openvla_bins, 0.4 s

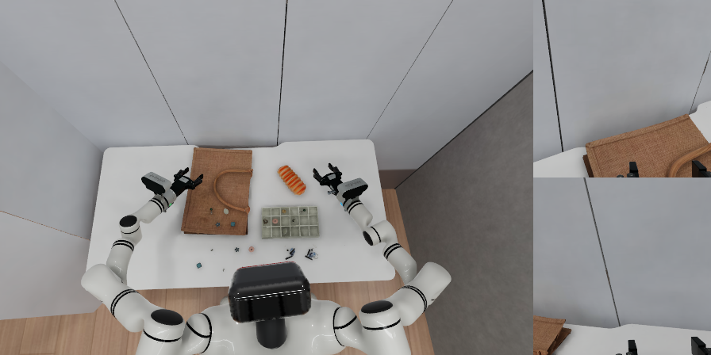R 216 -30 1229, -41 -65 64, 91 -31 27, 59. L -282 -12 1239, 44 -53 73, 89 39 -25, 59. Camera 1303, 0 -35 -94

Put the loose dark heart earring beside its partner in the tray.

128 157 114 83 137 119 255 135 137 121 73 121 135 255
